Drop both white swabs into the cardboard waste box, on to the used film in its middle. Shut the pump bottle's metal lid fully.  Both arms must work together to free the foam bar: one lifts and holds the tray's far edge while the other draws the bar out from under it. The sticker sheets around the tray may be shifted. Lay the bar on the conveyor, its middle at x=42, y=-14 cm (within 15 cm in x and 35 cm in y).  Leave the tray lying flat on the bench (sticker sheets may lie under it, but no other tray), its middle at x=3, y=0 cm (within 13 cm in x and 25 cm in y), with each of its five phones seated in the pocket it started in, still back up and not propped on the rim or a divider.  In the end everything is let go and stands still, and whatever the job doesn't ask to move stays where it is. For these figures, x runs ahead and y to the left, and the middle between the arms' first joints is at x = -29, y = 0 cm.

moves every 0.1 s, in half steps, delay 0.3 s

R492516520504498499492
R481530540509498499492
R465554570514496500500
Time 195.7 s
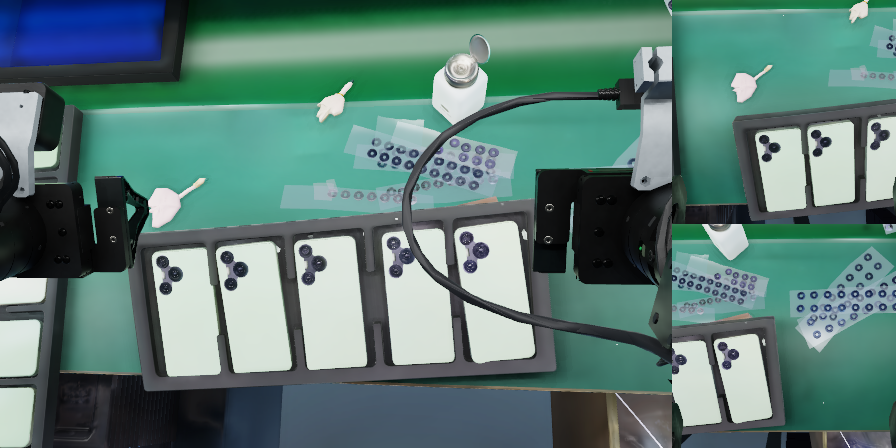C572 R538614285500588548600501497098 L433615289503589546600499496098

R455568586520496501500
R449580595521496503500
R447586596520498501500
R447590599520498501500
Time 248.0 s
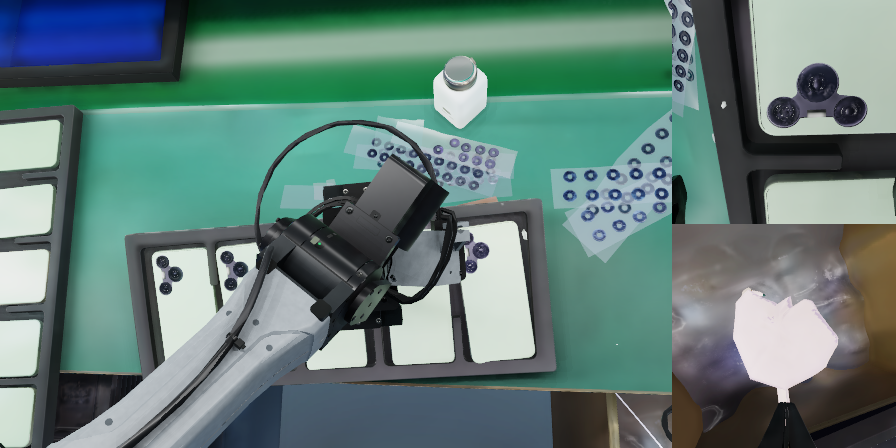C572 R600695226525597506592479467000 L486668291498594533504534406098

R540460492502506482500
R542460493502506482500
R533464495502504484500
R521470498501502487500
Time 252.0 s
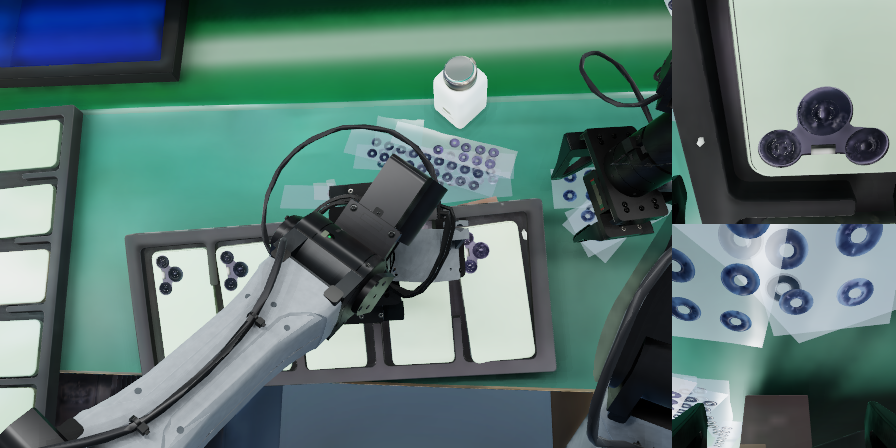C572 R543680305457590492520501402075 L487674293499594533504533406098

R484518501496500508500 L497498502
R486514500495500506500 L497498502
R490508500 L497498502
R497502502 L497498502
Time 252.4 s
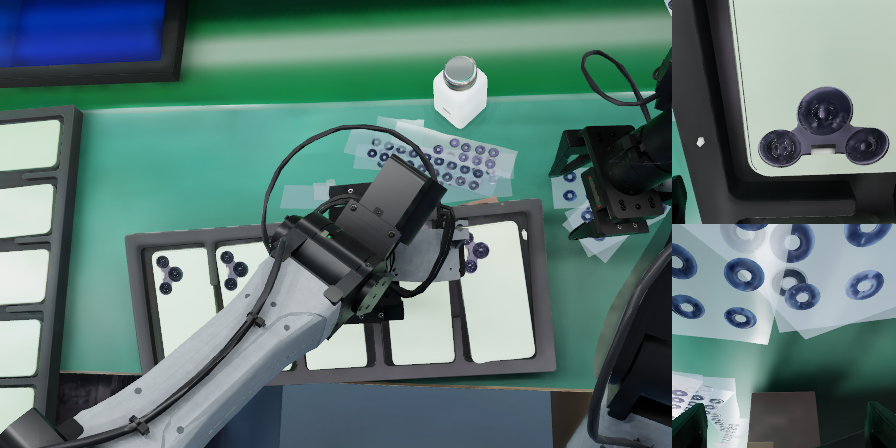C572 R542681305455589492518500402075 L487674293499595533504533406098

L497498502
L497498502
L497498502
L497498502
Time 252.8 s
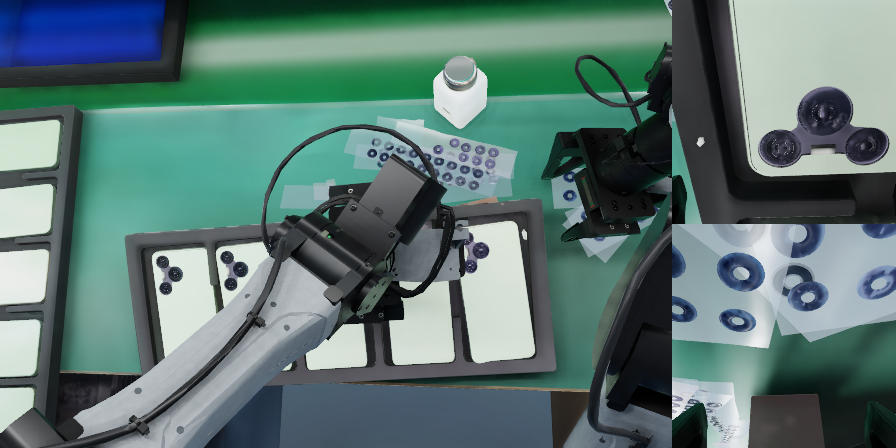C572 R540682305454588491518499402075 L487674293499595533504533406098

L497498502503500501460
L497498502503500501460
L496494508507498503471
L496504498501500504484
L496504498501500504484
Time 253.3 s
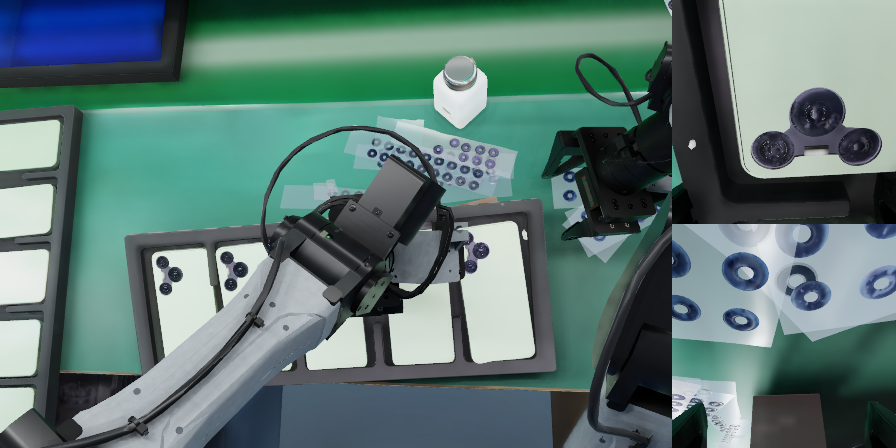C572 R540682305454588491518499402075 L487673294500594533505533406067

L496504498501500504484
L496496498508500504490
L497488495513500505490
L495478486523500506490
L493468483532498507490
L493460476538496510490
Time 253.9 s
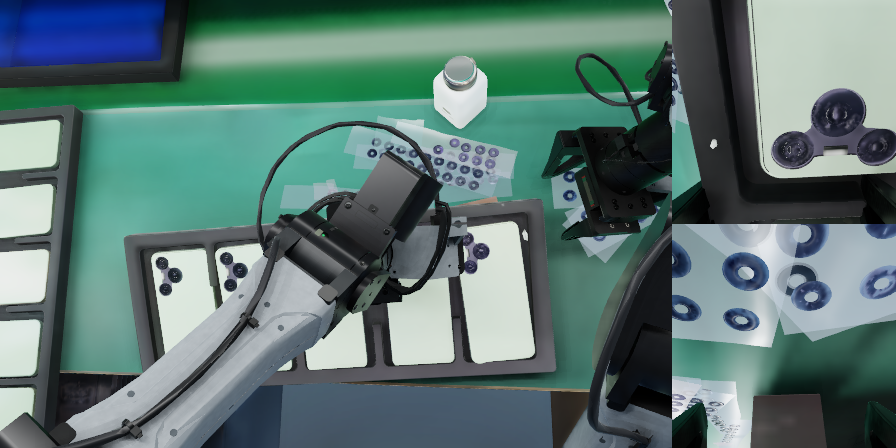C572 R541682305454588491518499402075 L487673294501594534505534406067

L494458473540496512490
L494458470541496511490
L494458466543496510490
L494460463543496510490
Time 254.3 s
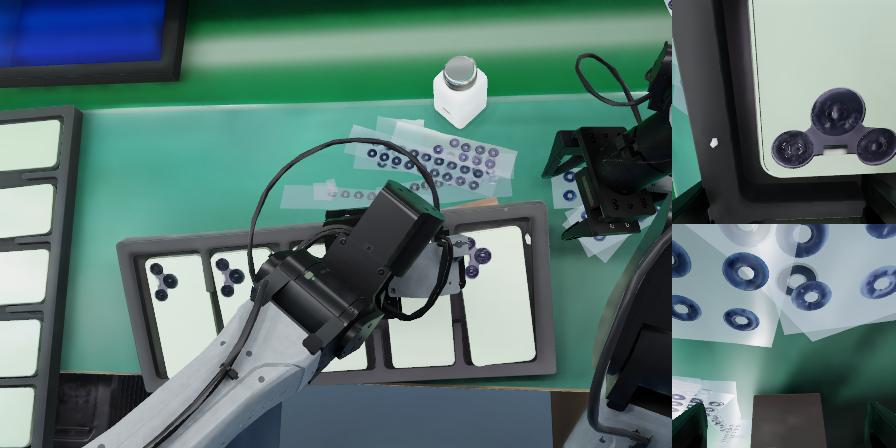C572 R541682305454588491518499402075 L487668290501588548504548412067

L494462463543496510490
L495466465540496509490
L494470466539496507490
R477504494 L493474468533496506490
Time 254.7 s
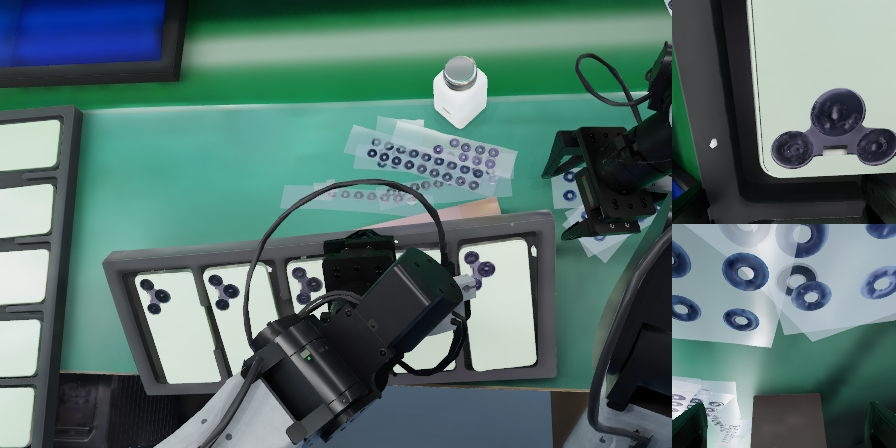C572 R540682305454588491518499402075 L487662285499576565504565424067

R453508491 L494478473531496506490
R429512481 L493486483521496505490
R420502475 L493490490515496504490
R427490477 L492494496511498505490
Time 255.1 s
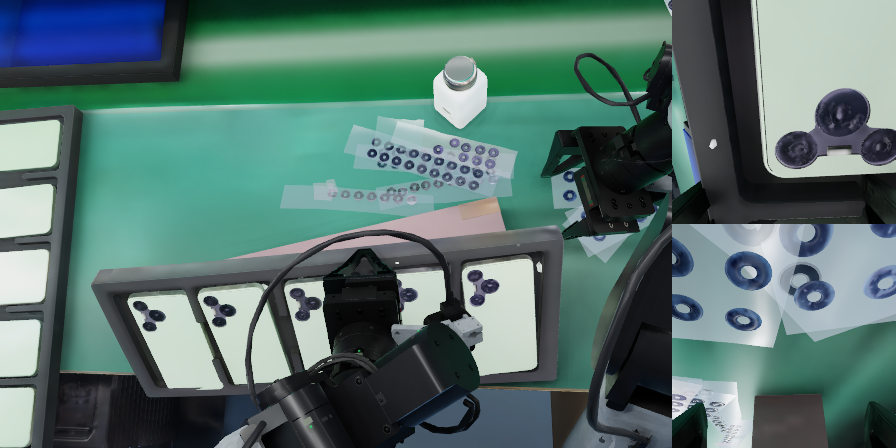C572 R538684306454588491519500402075 L488658280498564577503577436067

R434484482504506502500 L493494497509498503490
R438488480502506503500 L493496497508498504490
R438490480501506504500 L493496497508498504490
R445490479499506503500 L493496497508498504490
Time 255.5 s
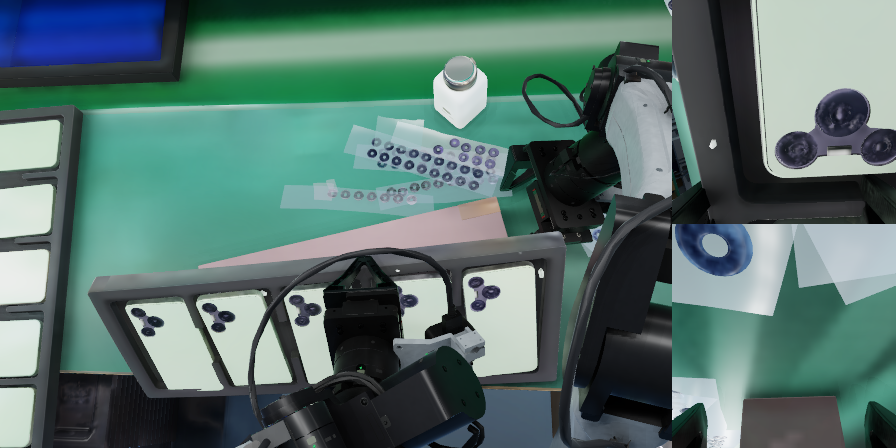C572 R527687303455589489521498402075 L488657279498562578503578438067

R452488482499506503500 L493496497508498504490
R471486486499506503500 L493496497508498504490
R483484490502506503500 L493496497508498504490
R490484490502506503500 L493496497508498504490
